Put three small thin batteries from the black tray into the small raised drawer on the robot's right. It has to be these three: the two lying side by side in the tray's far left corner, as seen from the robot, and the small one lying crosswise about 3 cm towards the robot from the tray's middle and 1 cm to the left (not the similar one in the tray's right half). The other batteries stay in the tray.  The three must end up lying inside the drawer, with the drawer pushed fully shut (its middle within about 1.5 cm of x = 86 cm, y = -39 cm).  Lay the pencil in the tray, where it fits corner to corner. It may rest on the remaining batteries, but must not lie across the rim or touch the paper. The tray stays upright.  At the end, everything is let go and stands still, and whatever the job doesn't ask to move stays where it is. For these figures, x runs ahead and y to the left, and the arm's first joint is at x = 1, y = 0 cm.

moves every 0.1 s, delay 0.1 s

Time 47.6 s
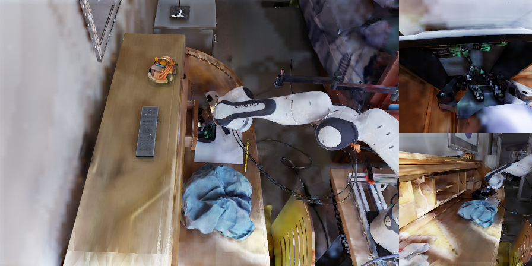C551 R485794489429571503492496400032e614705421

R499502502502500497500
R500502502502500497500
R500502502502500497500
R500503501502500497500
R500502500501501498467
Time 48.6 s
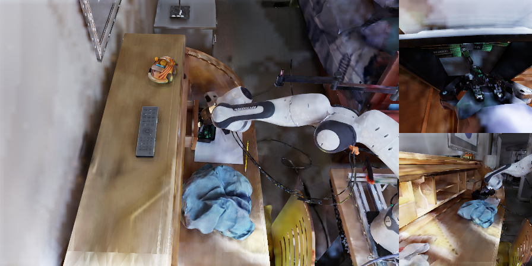C551 R485795490431572504493499400019e613705421

R501501500500500500481
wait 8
R505495498
R510490496
R518482494
R524475491
R531465485500498498490
R536458479501498496490
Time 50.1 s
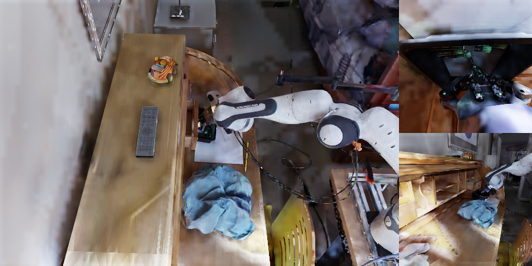C551 R489792491431572506491499400018e615698421

R542452468502498491490
R547449459504499487490
R553448453505500483490
R546461464504502486490
R550460464504502485490
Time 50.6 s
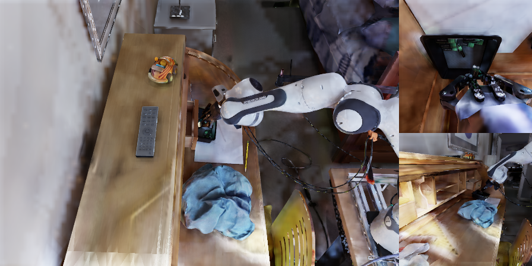C551 R500776480441581508494505400018e620674415

R553460465504502485490
R557456462505502484490
R551447460503500488490
R545440460502499493490
R533437465500497499490
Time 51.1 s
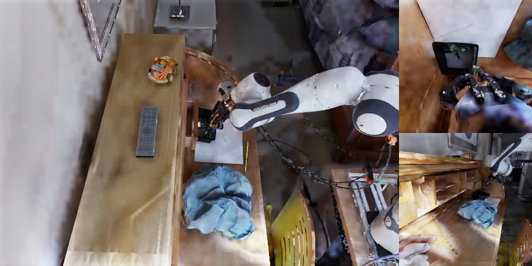C551 R510763471452587513494512401018e623656403

R525437471499495503490
R506446477498495504490
R488453479497495505490
R473465480496496504490
R462474480496497503490
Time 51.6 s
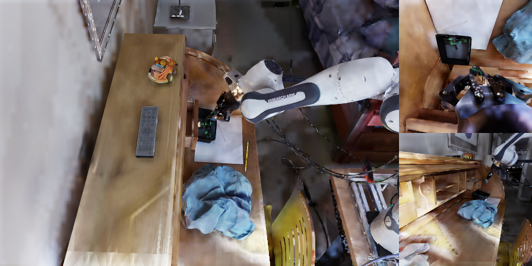C551 R511744465448585511498512401018e630646397

R465482484496498502490
R460485487496499502490
R457487490497500501490
R463489494
R464493496
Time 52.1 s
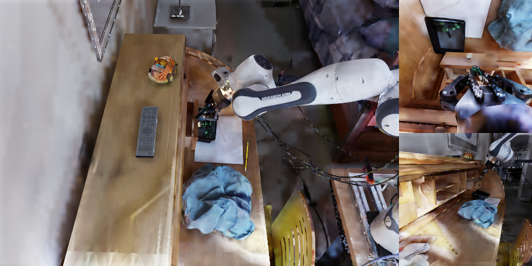C551 R498738460446584508499508400018e626649396

R465497497498501499490
R470502498
R474505499
R479509499
R483512499
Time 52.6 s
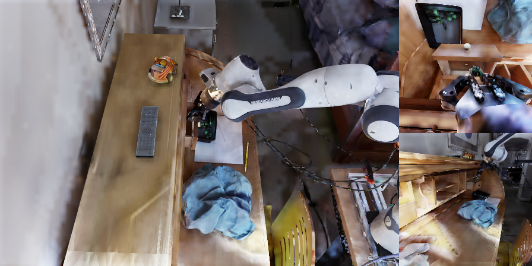C551 R489740459447584507498507400018e620654397

R484513499
R484514500
R482514500500500502490
R481515501500500503490
R480514501501500504490
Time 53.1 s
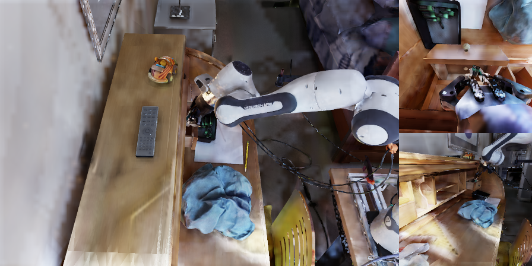C551 R485747458447585506499506400018e616660399

R480512500501500505490
R481508499500499505490
R483505498500499505490
R484503498500499505490
R486501498500499505490
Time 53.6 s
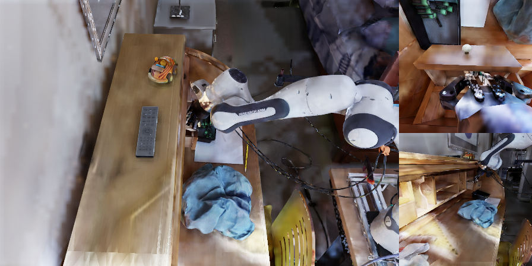C551 R481753459446584507498507400018e613665400

R488499498500499505490
R489500498500499505490
R489500497499499505490
R490500497499498504490
R491497498499498504490
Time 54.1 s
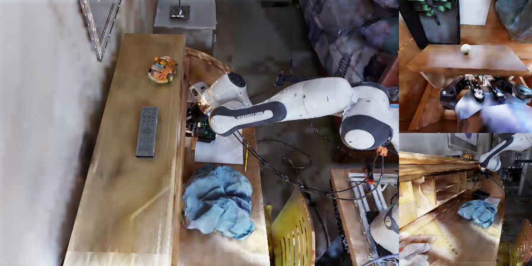C551 R480756458445583508497507400018e612666400

R492495499499498504490
R492494499499499504490
R493493498499499504490
R493493498499499504490
R494495498500498503490
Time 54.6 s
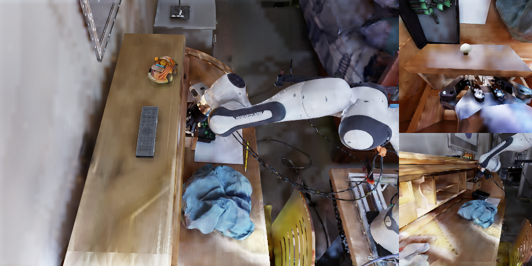C551 R479755458443582507498507400018e612667401

R496497499
R498499500
hold
hold
hold
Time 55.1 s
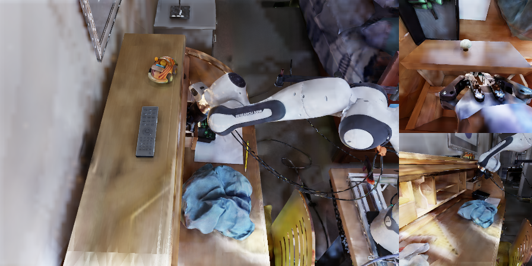C551 R478754458442581506499507400018e612667401

hold
hold
R500500500500500500514
R500500500500500500509
R500500500500501500509
hold
